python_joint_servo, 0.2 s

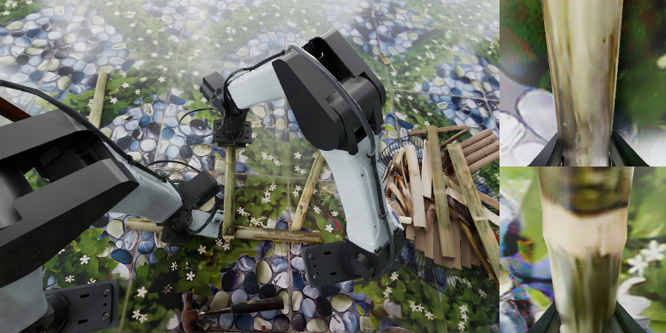R joints 31 137 83 -34 0 39, 357 -79 38, 3 2 -100, -14 -99 -2, 29. L joints -56 123 43 -12 1 47, 142 73 15, -3 2 -100, -97 23 3, 31. Camera 27 -10 689, 36 -16 -92, -16 -98 11
right.servo_j([0.532, 2.400, 1.454, -0.592, 0.002, 0.678])
right.gripper.move(0.029)
left.servo_j([-0.985, 2.139, 0.755, -0.215, 0.015, 0.823])
left.gripper.move(0.031)

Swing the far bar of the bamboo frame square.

right.servo_j([0.512, 2.349, 1.410, -0.590, 0.045, 0.705])
right.gripper.move(0.000)
left.servo_j([-0.994, 2.132, 0.749, -0.192, -0.010, 0.813])
left.gripper.move(0.000)
